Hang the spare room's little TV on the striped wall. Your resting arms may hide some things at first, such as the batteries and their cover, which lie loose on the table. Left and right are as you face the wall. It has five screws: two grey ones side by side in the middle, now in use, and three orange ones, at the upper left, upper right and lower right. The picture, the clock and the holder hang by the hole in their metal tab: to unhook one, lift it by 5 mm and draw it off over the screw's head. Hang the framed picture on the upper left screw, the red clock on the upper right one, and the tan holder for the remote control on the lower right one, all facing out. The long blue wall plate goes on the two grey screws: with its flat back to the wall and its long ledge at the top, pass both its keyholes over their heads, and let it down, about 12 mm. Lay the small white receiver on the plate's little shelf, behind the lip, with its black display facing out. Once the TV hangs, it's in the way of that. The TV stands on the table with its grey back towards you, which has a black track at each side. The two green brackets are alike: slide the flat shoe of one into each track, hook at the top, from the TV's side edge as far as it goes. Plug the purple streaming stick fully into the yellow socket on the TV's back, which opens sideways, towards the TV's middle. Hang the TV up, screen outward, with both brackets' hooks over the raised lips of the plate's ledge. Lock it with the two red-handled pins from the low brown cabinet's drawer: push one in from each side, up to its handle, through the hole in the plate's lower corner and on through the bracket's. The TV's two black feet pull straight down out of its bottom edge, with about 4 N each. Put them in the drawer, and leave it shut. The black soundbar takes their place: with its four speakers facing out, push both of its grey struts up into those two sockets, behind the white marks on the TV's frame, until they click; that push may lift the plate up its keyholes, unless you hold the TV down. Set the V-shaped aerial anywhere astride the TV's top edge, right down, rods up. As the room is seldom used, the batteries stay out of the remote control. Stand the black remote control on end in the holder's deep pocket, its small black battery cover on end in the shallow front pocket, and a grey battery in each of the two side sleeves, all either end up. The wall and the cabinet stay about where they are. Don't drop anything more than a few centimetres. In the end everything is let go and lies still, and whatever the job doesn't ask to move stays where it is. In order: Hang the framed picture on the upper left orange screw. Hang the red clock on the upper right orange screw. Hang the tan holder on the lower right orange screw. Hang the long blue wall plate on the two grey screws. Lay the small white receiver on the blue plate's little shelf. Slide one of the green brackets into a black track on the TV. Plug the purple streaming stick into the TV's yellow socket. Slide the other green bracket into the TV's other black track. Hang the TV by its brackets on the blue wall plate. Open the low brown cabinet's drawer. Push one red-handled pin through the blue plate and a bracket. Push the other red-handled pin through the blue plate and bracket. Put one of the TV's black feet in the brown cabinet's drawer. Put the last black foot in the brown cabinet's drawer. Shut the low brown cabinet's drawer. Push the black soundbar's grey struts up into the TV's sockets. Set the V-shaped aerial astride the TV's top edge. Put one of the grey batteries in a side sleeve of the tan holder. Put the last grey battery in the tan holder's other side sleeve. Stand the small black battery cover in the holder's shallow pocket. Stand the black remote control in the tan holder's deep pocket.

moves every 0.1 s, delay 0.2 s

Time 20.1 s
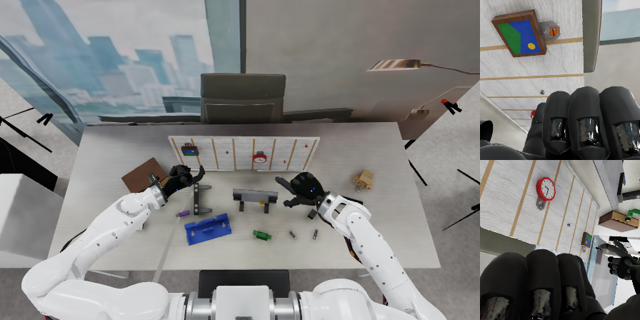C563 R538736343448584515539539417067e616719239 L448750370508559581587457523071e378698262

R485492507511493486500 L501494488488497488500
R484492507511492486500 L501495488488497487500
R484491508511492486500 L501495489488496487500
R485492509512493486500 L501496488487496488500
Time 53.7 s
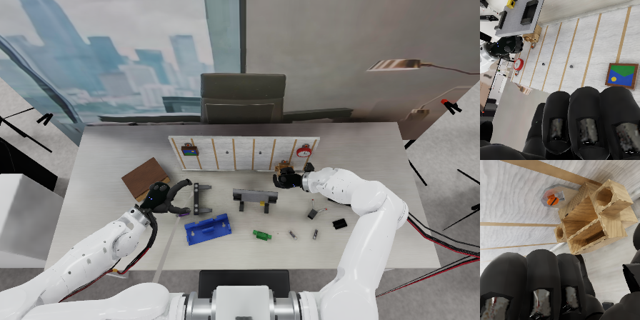C563 R546787378502576565600499498059e591683309 L451739337586552504504485599071e374677244

R501485493
R501493499
R501498501
R501499501
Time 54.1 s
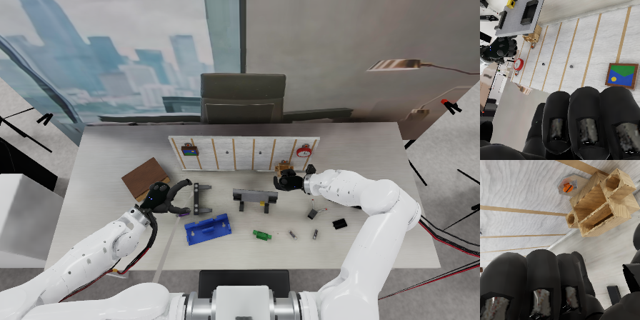C563 R546782375502576565600500498059e594678307 L451739337586552504504485599071e374677244

R501498502
R501499502
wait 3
R501493497497503504500 L502500492502503502460
R501486493494505507500 L504500483504506504460
R500479490491507510500 L505501476505510505474
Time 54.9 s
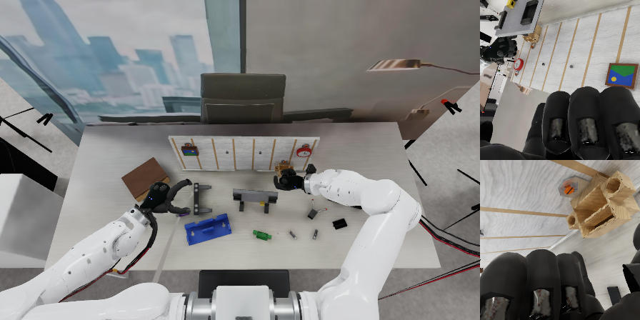C563 R547782375502577564600500497059e595677306 L451739337585552504505484599059e374677243

R500476489490509512500 L506502472506513506491
R501474489490509513500 L505502473507513507500
R501474488490508513500 L504501475508513507500
R501473489490509513500 L504501479508514507500
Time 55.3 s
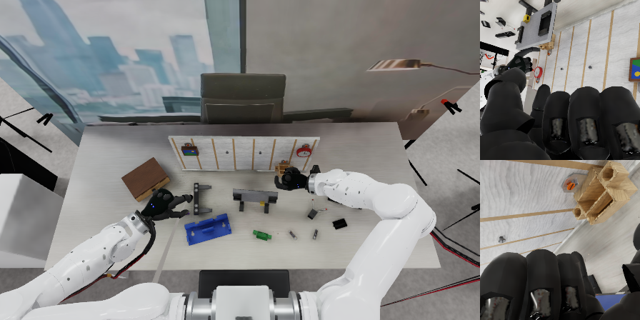C563 R547773370496586551597515483059e602673300 L454739326580560495525475594021e375674241

R501474488490509513500 L503501483508514507500
R501474488491509513500 L502499489509514507500
R501474488490509513500e521499474 L502498492509514507500
R501475488490509513500e520501474 L502498496509514506500
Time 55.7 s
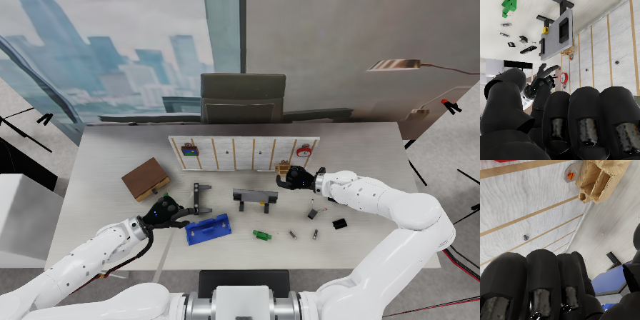C563 R548764365486591539590528467059e609671292 L456740317570570486547468582021e375673241

R501475489491509513500 L502498499509514506500
R501478488490508513500 L501497503509514506500
R501480488490509513500 L501496505510515506500
R501482488490509513500 L501497508510515507500
